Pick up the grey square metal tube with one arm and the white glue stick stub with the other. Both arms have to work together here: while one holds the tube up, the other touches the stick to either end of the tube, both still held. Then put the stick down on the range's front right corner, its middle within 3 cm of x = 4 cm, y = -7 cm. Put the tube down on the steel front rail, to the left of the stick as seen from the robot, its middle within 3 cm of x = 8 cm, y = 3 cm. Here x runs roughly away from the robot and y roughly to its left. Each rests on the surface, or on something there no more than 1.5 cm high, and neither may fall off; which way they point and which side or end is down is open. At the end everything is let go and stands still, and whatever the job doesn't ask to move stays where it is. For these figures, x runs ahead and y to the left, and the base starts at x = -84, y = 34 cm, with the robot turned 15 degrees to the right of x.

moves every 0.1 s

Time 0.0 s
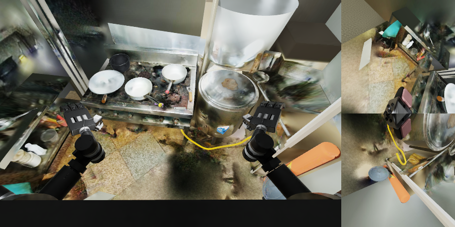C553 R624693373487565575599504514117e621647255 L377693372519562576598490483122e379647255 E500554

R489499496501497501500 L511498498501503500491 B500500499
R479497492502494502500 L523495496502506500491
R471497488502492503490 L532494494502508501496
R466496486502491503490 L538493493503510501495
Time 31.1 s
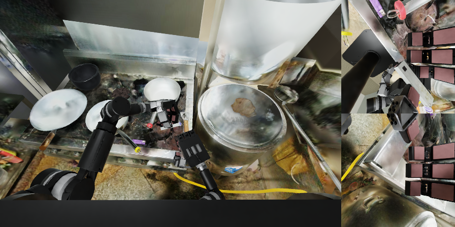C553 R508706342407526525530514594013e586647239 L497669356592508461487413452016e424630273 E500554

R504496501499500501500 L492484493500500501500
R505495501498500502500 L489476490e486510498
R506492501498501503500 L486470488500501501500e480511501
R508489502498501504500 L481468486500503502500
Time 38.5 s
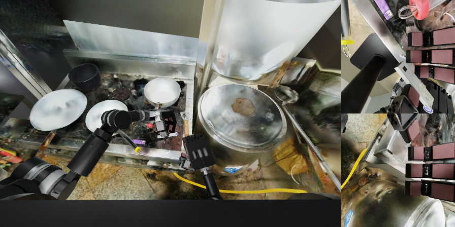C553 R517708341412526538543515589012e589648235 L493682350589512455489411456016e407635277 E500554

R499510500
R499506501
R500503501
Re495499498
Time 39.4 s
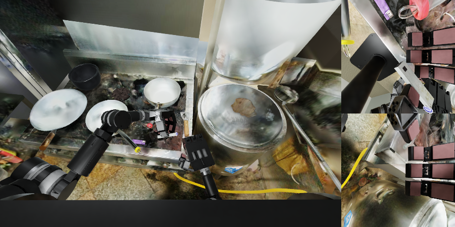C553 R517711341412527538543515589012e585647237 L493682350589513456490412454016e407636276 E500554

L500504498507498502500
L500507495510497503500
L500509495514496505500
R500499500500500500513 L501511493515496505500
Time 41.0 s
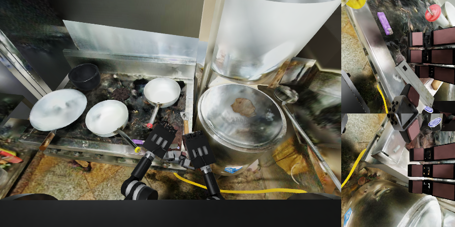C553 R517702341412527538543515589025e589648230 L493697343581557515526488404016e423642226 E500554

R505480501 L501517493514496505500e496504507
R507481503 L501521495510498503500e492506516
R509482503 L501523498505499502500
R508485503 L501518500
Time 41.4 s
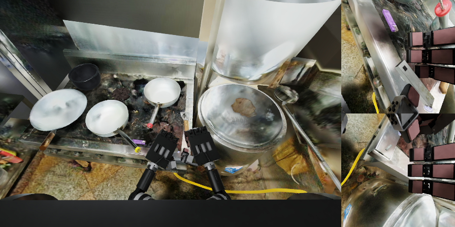C553 R519694342411527538543515589025e593648225 L494706342577558525530501405016e423643231 E500554

R507489502501499500500 L501514500e497502515
R504493501e508502499 L500511500e494503512
R503496501 L501507501
R501498501 L501504501
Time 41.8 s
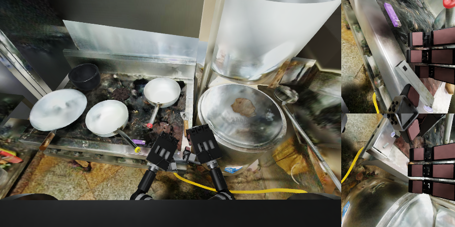C553 R521691343411526538542514590025e595649224 L494710342577558525530502405016e423643235 E500554

hold
hold
hold
L500500500500500500518
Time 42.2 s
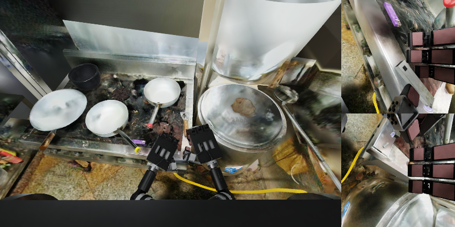C553 R521691343411526538542514590025e595649224 L494710342577558525530502405022e423643236 E500554

L500500500500500500518
hold
hold
hold
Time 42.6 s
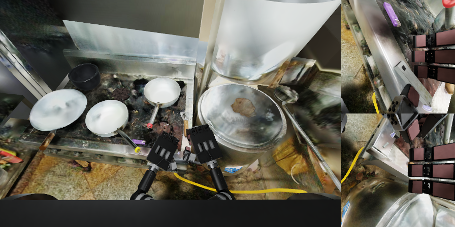C553 R521691343411526538542514590025e595649224 L494710342577558525530502405033e423643236 E500554

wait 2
L499500500500500500515
L499499500500500500515
L500497499
L500495499
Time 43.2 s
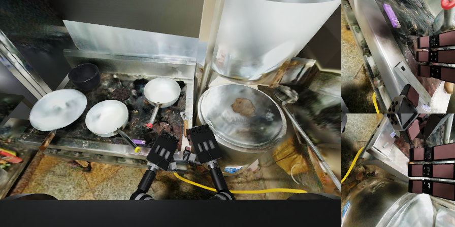C553 R521691343411526538542514590025e595649224 L494709342577558525530502405047e422643234 E500554

L500490500
L500486500
L498479497e487505485
L497472495e486505479
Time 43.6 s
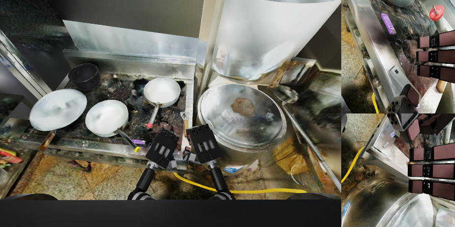C553 R521691343411526538542514590025e595649224 L493701341577559525530502404047e419644228 E500554

L493470485
L488470476
L490480480
L493488488
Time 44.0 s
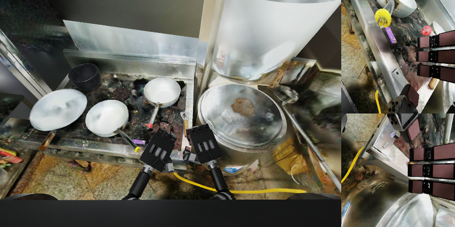C553 R521691343411526538542514590025e595649224 L490690334577558525530502404048e415644216 E500554

L497495494
hold
hold
hold
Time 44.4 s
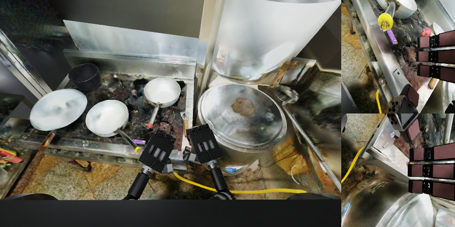C553 R521691343411526538542514590025e595649224 L489689333577558525530502405048e415644214 E500554

hold
hold
hold
hold
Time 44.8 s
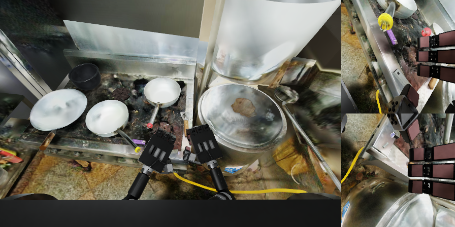C553 R521691343411526538542514590025e595649224 L489689333577558525530502405048e415644214 E500554

hold
hold
hold
hold
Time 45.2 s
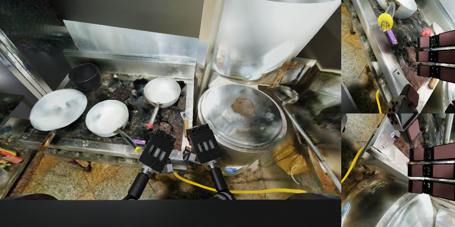C553 R521691343411526538542514590025e595649224 L489689333577558525530502405048e415644214 E500554

hold
hold
hold
hold
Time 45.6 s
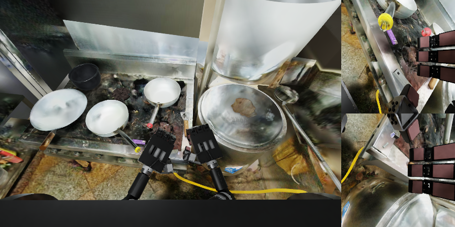C553 R521691343411526538542514590025e595649224 L489689333577558525530502405048e415644214 E500554

done
